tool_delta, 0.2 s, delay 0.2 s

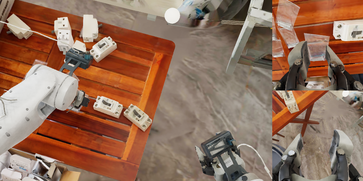R 182 986 211, -40 53 75, 88 0 48, 53. L -165 1037 351, 9 97 22, 92 0 -38, 31. Camera 1104, 0 94 34, 100 0 0

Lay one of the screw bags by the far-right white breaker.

R500500500500500500501 L471553489500500500489
